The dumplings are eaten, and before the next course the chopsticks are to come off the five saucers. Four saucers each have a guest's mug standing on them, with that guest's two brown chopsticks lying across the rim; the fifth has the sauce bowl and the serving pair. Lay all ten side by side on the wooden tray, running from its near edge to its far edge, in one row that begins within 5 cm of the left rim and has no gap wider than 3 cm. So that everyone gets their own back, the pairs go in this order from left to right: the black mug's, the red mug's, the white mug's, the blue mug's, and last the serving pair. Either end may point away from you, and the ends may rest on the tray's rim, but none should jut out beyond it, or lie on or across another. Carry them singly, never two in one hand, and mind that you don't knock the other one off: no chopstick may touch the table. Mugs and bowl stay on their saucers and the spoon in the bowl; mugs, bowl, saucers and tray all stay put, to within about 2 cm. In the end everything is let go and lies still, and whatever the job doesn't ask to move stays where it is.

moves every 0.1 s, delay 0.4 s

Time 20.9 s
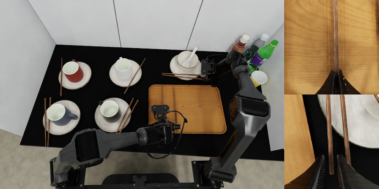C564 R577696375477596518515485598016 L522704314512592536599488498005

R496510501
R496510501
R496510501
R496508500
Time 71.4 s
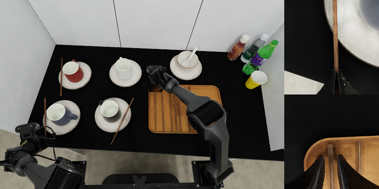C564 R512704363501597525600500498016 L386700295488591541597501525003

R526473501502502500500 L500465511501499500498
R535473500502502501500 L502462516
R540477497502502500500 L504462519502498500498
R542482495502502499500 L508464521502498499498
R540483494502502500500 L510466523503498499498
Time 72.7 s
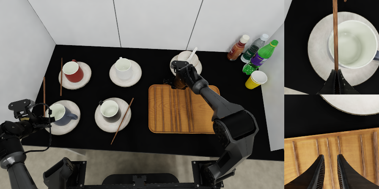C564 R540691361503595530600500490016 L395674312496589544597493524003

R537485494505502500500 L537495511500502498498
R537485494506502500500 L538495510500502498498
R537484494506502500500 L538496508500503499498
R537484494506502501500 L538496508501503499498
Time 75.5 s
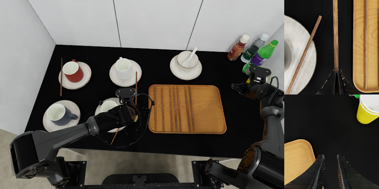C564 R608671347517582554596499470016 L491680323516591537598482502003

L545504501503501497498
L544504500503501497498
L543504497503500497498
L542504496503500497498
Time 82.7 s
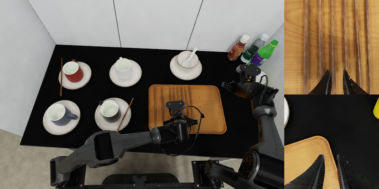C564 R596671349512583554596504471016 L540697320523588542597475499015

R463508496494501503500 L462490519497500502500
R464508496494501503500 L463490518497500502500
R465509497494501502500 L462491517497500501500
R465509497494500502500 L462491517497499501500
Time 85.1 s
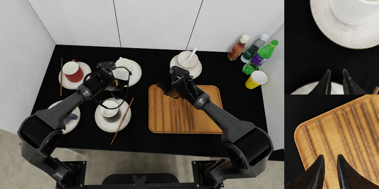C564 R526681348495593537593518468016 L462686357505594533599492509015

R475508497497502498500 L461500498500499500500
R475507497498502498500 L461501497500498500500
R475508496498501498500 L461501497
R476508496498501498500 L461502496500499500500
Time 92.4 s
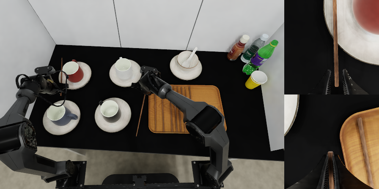C564 R501697358497596529598509482005 L391694356494594533598500518015

R520500508498494497496
R518500507498495498495
R512500504498497499495
R509503501
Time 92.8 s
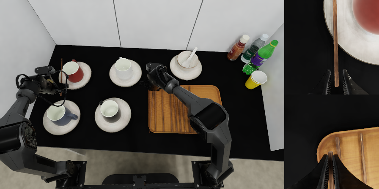C564 R510697363499596527600503491005 L391694356494594533598500518015

R507506500
R506508500498500499495
R506509501
R505510502499499500495
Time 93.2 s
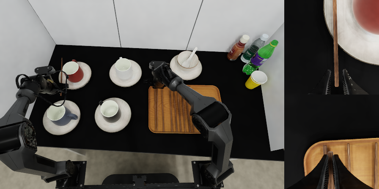C564 R515697365500596527600501497005 L391694356494594533598500518015

R506509503
R504506503
R503504502
R502503502
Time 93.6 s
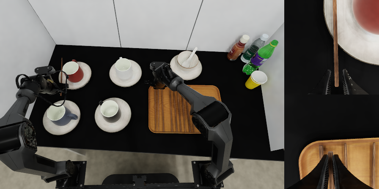C564 R516699365501597525600500497005 L391694356494594533598500518015

R502502502
R502502501
R502502501
R501501501
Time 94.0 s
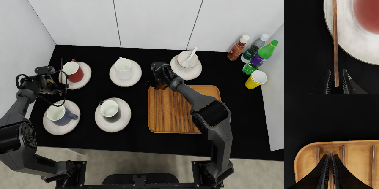C564 R517701365501597525600500498005 L391694356494594533598500518015

hold
hold
hold
hold
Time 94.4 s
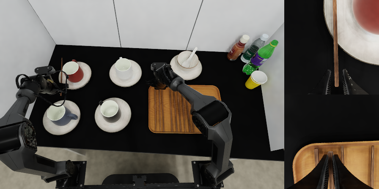C564 R518701365501597525600500498005 L391694356494594533598500518015

hold
R500502501 L500505502
R500504501 L499510503
R500505500 L499511504
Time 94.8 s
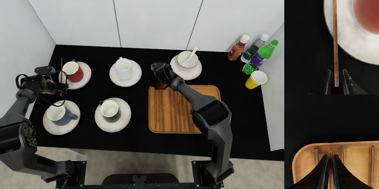C564 R518701365501597525600500498005 L391694356494594533598500518015

R500505500 L499511504
R500504500 L499509504
R500504500 L499508504
R500504499 L499508504
R500504499 L500508503
R500503499 L500505502
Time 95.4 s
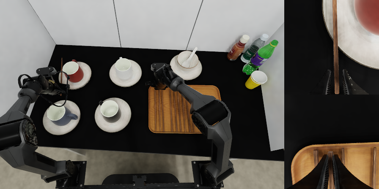C564 R517702366500597525600500498005 L391698357494594533598500518015

L500503501
hold
hold
hold
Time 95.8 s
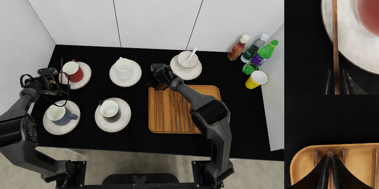C564 R517704366500597525600500498005 L390700359494594533598500518015

R500500500500500500514 L499500500500499501485
R500500500500500500511 L499500500500499501485
R500500500500500500507
hold
hold
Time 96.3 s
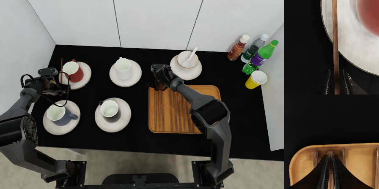C564 R517704365500597525600500498007 L390700359494594533598500518010

hold
R502493500 L501492500
R503485500 L501483500
R514479500501501500500 L499471499502498500496
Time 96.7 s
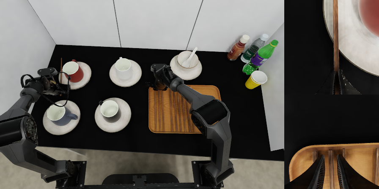C564 R517704365500597525600500498016 L390700359493594533598500519005

R524473500 L498460499504495500496
R532472499503502500500 L501456499506492500496
R537476497502502500500 L506456497506490500496
R538481494502502500500 L518463496505492499496
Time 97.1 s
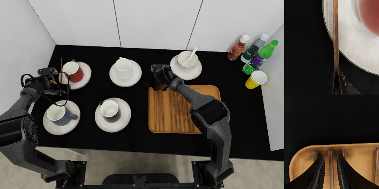C564 R518703366500597525600500498016 L390699358493594533598500519005

R539482494503502500500 L527468496504494499496
R537483494504502500500 L533476496502497499496
R536482495504502500500 L536480495501499499496
R536483495505502500500 L537483494501501499496
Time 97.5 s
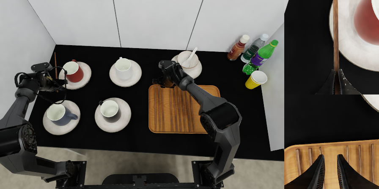C564 R528696365501596527600500495016 L391687358490592537596499527005

R537484495505502500500 L538485493
R537484494505501500500 L538487492500502500496
R537484494505501500500 L538489491
R536484493506502500500 L537490489499502501496
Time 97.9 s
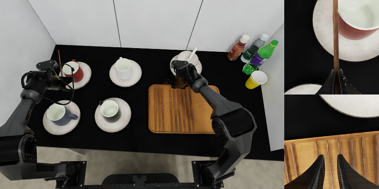C564 R540692363502596529600500491016 L403681357490592538596498530005

R535484493506502500500 L537490489500503501496
R535483494506502500500 L537489489501503501496
R536483495506502500500 L537489488501503500496
R536483495506502500500 L536490487501502500496
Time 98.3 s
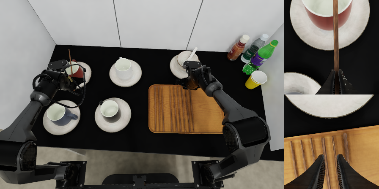C564 R553689360504594533599500488016 L417679354492592538596498526005

R535483495506502500500 L536490487500502500496
R535483495507502500500 L536490488501502500496
R535482495507502500500 L537490488501503501496
R536482495507503499500 L537492489501503501496
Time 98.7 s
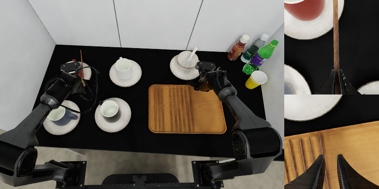C564 R565685357505593537599500485016 L430677351493592538598499522005

R535483494507503499500 L537494489500502500496
R535483493507503499500 L537496490500502500496
R535484493507503499500 L537497490500502500496
R535483492507503498500 L537498490500502500496
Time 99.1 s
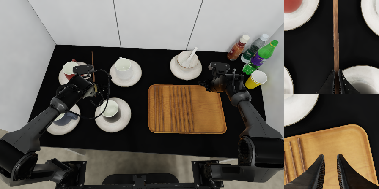C564 R578681355507590542598501481016 L443675346494592539598499517005

R535484492507503498500 L537498490499502500496
R535484491507503498500 L538499490
R535484491507503498500 L538500490499501500496
R532484492506503497500 L538502490499501499496
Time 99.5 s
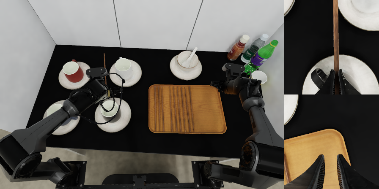C564 R590677352510588547597501476016 L457675342496592539599498513005

R529485493506502497500 L537503490500502499496
R518488497505501498500 L537504490500502499496
R509490500504500498500 L537505490500502499496
R502491501503500499500 L537505490499501499496
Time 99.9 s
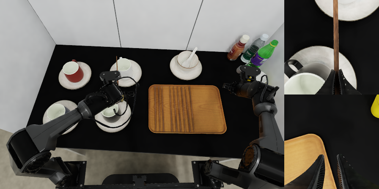C564 R602674349514585551596501472016 L471676339498592539599498510005

R501492501 L537506489499501499496
R501492501 L537507488500501499496
R501492501 L536508487500501498496
R501494501 L536509486500501498496
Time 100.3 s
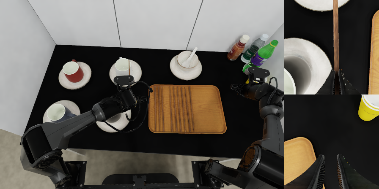C564 R608672347516584552595500470016 L484678335502592538600496507005

R501495501 L535510487500501498496
R501497501 L535511486499501498496
R501498501 L535512486500502498496
R500498501 L536513485500502497496
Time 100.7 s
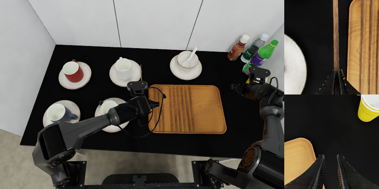C564 R608671347516583553595500470016 L498682330504593538600494504005

R500498501 L536513484500502497496
L536514483500502496496
L533515484500501496496
L523510489
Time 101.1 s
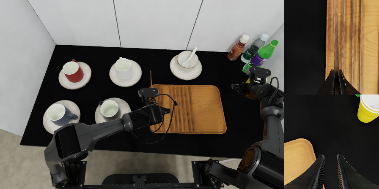C564 R608671347517583554595500470016 L509687325506593537600492502005

L519509491500501498496
L517509492
L516509493500501498496
L514507494
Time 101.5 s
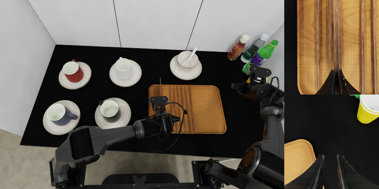C564 R608671347517582554595500470016 L520694318510593536599490500005

L510506496
L507506498
L505505499
L503505500
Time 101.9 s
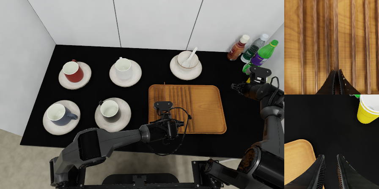C564 R608670347517582554595500470016 L525699315511593535599489499005

L502506500
L502507500
L501507500
L500504500
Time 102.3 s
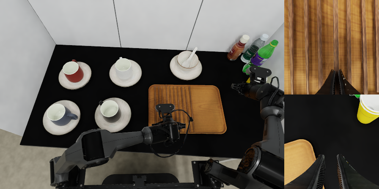C564 R608670347517582554595500470016 L527702314512593535599487499005

hold
hold
hold
hold
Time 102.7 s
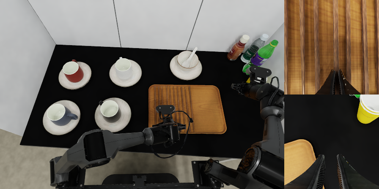C564 R608670347517582554595500470016 L528704314512593535599487499005

L500499500500500499514
L500499500500500499512
L500499500500500499508
L500497501
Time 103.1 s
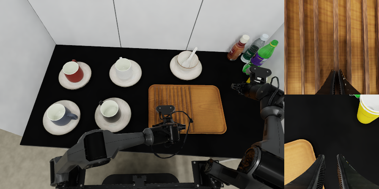C564 R608670347517582554595500470016 L528704314512593535599487499005

L500497501
L500497500
L498489501500501500500
L496481503
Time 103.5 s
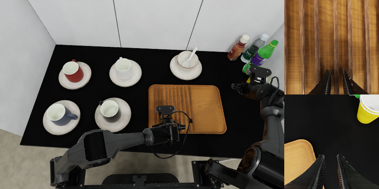C564 R608670347517582554595500470016 L527705314512593535599487499016

L487475508502506501500
L479471514504509501500
L471474517505513502500
L467478520506515503500
L468478518507516503500
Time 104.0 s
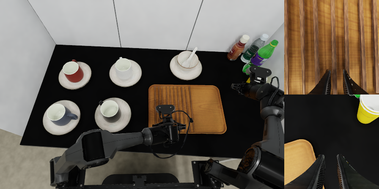C564 R608670347517582554595500470016 L528701314515592536599486497016

L469477516508516503500
L470475513508516502500
L472474510509516502500
L473473509509515502500
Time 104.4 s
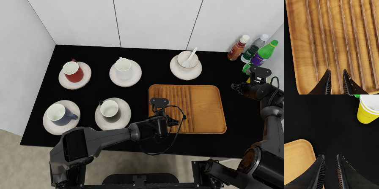C564 R608670347517582554595500470016 L518693318518591538598488484016

L473473509509514502500
L472474510509514502500
L472475510509515502500
L474478510509513502500
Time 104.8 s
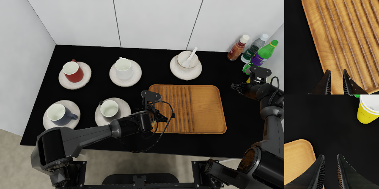C564 R608670347517582554595500470016 L508684322523588542594491467016

L476481508508512502500
L486489504505508501500
L494495502502505501500
hold
